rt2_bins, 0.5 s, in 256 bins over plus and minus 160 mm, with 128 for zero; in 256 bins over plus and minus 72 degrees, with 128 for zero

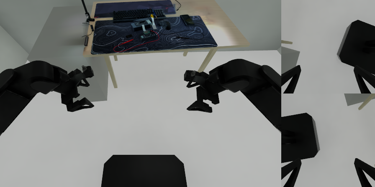R 454 -165 180, 8 43 -90, 99 -17 0, 99. L 463 229 178, 16 -41 -90, -93 -36 0, 99. Base. Camera 221 25 601, 51 0 -86, 0 -100 0

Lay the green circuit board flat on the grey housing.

0 128 128 128 128 128 128 2 128 128 128 128 128 128 2 148 128 128
